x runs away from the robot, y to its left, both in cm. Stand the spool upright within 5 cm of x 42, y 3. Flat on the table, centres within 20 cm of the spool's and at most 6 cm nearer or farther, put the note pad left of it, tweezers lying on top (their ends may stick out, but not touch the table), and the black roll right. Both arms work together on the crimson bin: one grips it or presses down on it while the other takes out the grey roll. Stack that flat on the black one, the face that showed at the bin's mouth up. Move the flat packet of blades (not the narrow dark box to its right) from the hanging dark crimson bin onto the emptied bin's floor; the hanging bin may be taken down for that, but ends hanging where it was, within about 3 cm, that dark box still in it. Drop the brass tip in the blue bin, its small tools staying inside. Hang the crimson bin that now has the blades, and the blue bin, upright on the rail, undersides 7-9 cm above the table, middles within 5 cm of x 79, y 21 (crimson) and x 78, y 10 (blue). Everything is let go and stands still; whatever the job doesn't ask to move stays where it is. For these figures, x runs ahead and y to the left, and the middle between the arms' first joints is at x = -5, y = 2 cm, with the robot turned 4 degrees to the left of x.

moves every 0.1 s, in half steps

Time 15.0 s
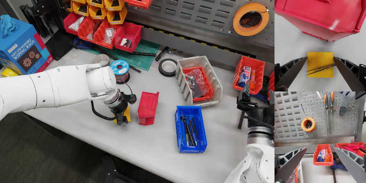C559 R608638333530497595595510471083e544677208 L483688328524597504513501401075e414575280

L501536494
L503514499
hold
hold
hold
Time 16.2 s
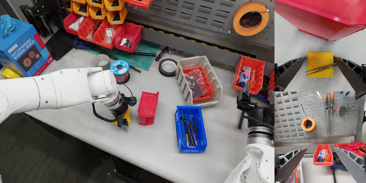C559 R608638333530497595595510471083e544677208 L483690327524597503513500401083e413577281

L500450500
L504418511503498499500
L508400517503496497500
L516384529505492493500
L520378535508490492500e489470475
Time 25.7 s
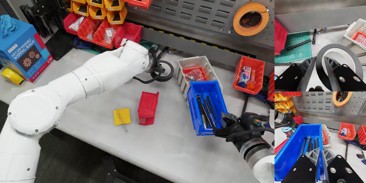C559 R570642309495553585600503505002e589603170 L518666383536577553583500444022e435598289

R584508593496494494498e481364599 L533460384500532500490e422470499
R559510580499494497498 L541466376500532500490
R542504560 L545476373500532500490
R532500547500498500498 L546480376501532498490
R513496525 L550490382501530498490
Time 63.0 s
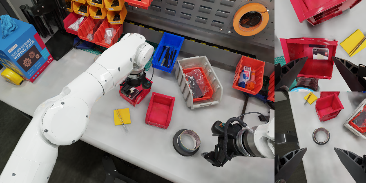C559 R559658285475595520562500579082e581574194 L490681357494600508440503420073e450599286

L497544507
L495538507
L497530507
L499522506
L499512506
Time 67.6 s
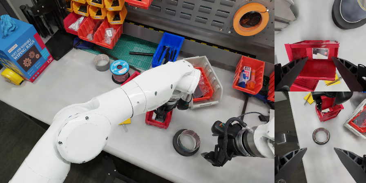C559 R559658285475595520562500579082e581574194 L522677328493599507470505405071e461592278

L500410500504490482500
L488426508507478470500
L463452514510464456500
L457476509511456444500
L445492506512450438500
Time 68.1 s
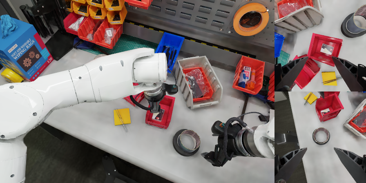C559 R559658285475595520562500579082e581574194 L516664334522596518501519402071e429584284

L446496503514448434500e280574508
L432502512516440428500e284590484
L417508520517430422500e284604460
L411516520515428421500e306608444
L410526515513430425500e341604435
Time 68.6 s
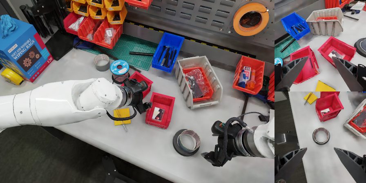C559 R559658285475595520562500579082e581574194 L504664341555568548553516417071e392600281

L428534501507446444500e398580444
L458532490504466460500
L477516499506478472500
L476520500502484481500
L487512499500492491500
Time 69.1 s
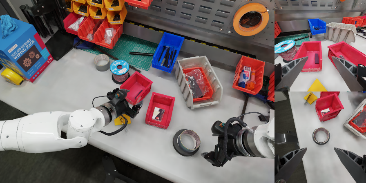C559 R559658285475595520562500579082e581574194 L494669341558549566575500434071e378612273

L494508499
hold
hold
hold
L505512509500498500460
L513524515500498500460
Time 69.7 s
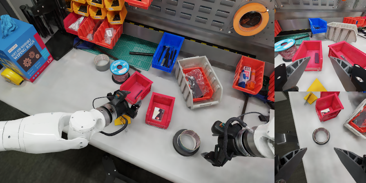C559 R559658285475595520562500579082e581574194 L495670342557548566576500435048e379613274

L516532518500498500467
L514532519500498500487
L511530520
L512526518
L512524518
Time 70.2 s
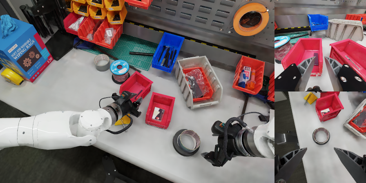C559 R559658285475595520562500579082e581574194 L499677346557548567576499435026e384615278

L512524516
L506516511
L502506505
hold
hold
hold
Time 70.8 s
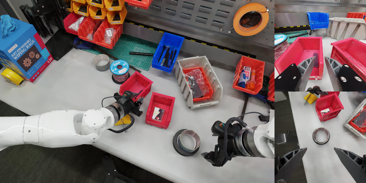C559 R559658285475595520562500579082e581574194 L500680348557548567576500435026e386616279

L500500500500500500475
L500500500500500500475
L500500500500500500488
hold
hold
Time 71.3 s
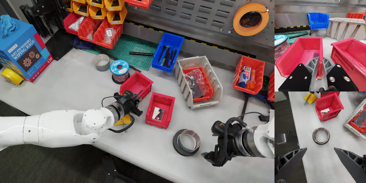C559 R559658285475595520562500579082e581574194 L500679348557548567576500435003e386616279

hold
L500472500
L501444498
L502414501
L503400503
L502396505
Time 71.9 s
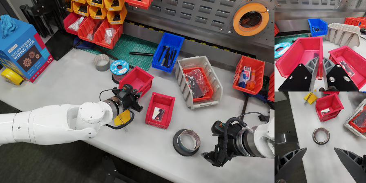C559 R559658285475595520562500579082e581574194 L500666347556550566576499435002e384611278

L499396506e490486493
L483414543504488500499e498494499
L466434577503478499499
L452466604500474500499
L447480616500472500499
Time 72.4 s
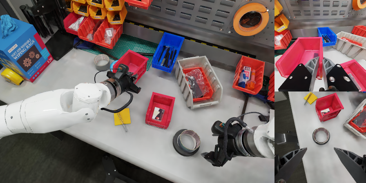C559 R559658285475595520562500579082e581574194 L493652362547551572584499446002e386609279

L449490622499472502499
L454492620499474502499
L474490613499480502499e553510530
L493490606499486502499e561514531
L512492597497492501499
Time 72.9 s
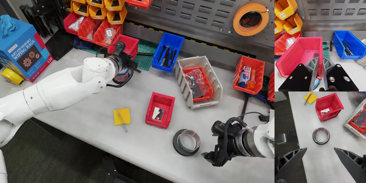C559 R559658285475595520562500579082e581574194 L488652388534554577592500460002e399610286

L516494592
L518492589497496501499
L515492585
L510490572
L504492556499496502499
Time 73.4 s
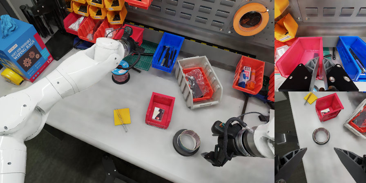C559 R559658285475595520562500579082e581574194 L494652407533556576592499461002e417609291

L497494531
L494492515
L493494506
L497494503
L497494503
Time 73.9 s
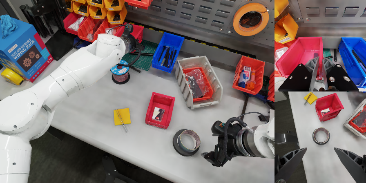C559 R559658285475595520562500579082e581574194 L494651409532556576592499462002e421609291

L498494504
L499496502
Le497508501
hold
L503502499
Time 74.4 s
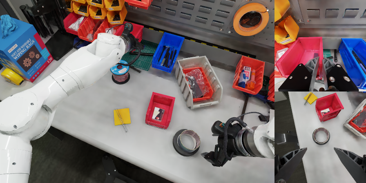C559 R559658285475595520562500579082e581574194 L494651410532556577592500462002e421609291

L500502500
hold
hold
hold
hold
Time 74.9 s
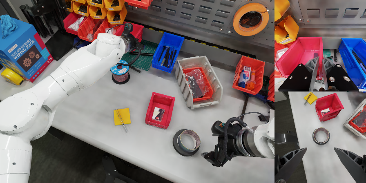C559 R559658285475595520562500579082e581574194 L494651410532556577592500462002e422609291

hold
L505502513
L510502526
L510502533
L502500536
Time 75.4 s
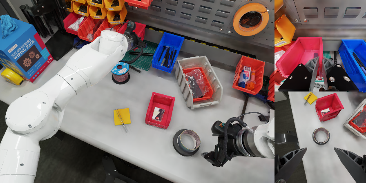C559 R559658285475595520562500579082e581574194 L497651414533556576592499461002e429610291

L493504525
L483510514
L481516509
L483518508
L483518508
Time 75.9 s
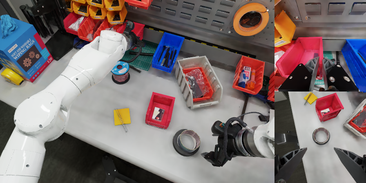C559 R559658285475595520562500579082e581574194 L495654417532556576592500461002e432611291

L482518507
L487516505504500500499
L490514502510500498499
L496516498512500497499
L497516497511500496499
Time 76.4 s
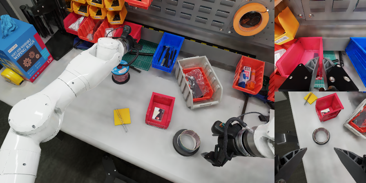C559 R559658285475595520562500579082e581574194 L492658418533550580593500462002e427614291

L502510496
L501504498
hold
hold
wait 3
L500502500500500500523
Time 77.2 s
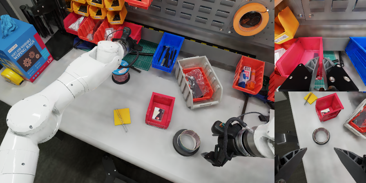C559 R559658285475595520562500579082e581574194 L493658417533549581592500462005e425615291

L498502499500500500523
L498500499500500500516
L497500501
hold
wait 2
L492482479
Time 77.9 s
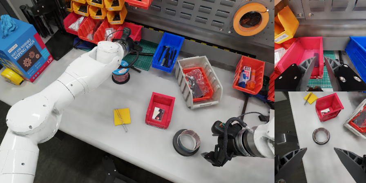C559 R559658285475595520562500579082e581574194 L492658417533549581593500462024e423615291

L484466458
L485452434
L493452421
L510468397
L527484379500502500500
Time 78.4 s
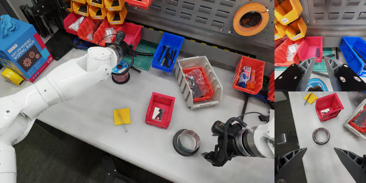C559 R559658285475595520562500579082e581574194 L487650399531549582593501464024e404612288

L542498365501502498500e454528484
L540502365503500499500e467536486
L538506364
L540506363501502498500
L536514367501500498500
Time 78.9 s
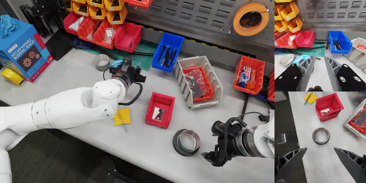C559 R559658285475595520562500579082e581574194 L494651367529547583594501467024e398618286

L536522367
L536534367498500499500
L535542369e533540506
L534550373500502500500e541546507
L531558378500500500500
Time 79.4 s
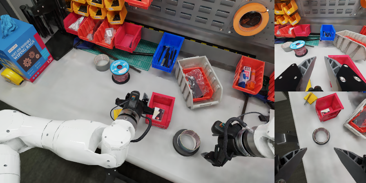C559 R559658285475595520562500579082e581574194 L501660336527547584595499470024e405622287

L528556392
L521544411
L507522444507500505500e609340500
L503514462507500505500e596388485
L503504484505502502500
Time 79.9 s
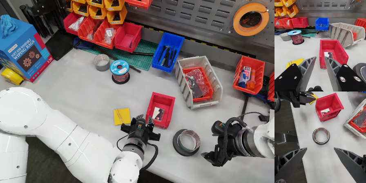C559 R559658285475595520562500579082e581574194 L506670318526548584596499471024e427595289

L502498495
hold
hold
hold
L506516511
L509532524500498500500
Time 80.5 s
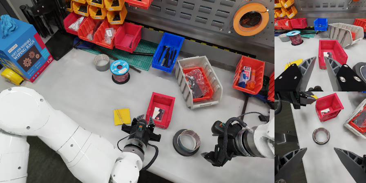C559 R559658285475595520562500579082e581574194 L506670319527547584595499469024e428594289

L506540531e527500499
L507536529e528490495
L504524530
L503522528
L502514516
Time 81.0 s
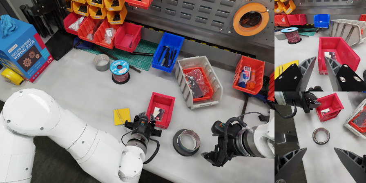C559 R559658285475595520562500579082e581574194 L508678325526547584596499471024e433595289

L499506506e510494498
Le511490496
hold
hold
hold
hold
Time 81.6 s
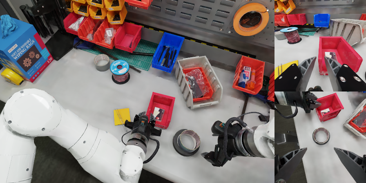C559 R559658285475595520562500579082e581574194 L508679326526547584596500471024e434594288

L502500501500500500477
L502500501500500500477
L501500498500500500489
hold
hold
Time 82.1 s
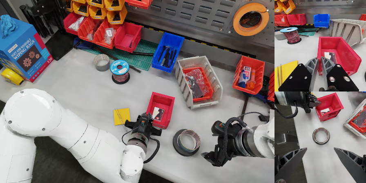C559 R559658285475595520562500579082e581574194 L508679326526547585596499471003e432593288

hold
L490478513
L480452526
L463434556500506500499
L456430575501514498499
L437438595501516498499
